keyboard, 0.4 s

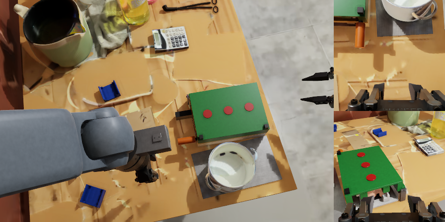R 292 735 325, -83 53 17, 20 0 98, 51. L -83 770 142, 17 99 2, 17 -1 -99, 38. Camera 868, -7 93 35, 100 7 0

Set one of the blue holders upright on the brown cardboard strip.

L> a46 f11 s22 e8 j6 z12
